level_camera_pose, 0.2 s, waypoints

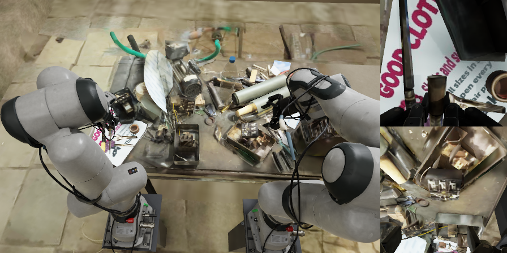R 318 890 569, -57 81 13, -6 11 -99, 89. L -421 1047 607, 0 100 0, 99 0 15, 23. Camera 1115, -1 86 51, 100 1 0
R579723392443581513494511401089 L395762402500600500599500515023

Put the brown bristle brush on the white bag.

R580723392443581513494511401089 L392767403500600501599500513000
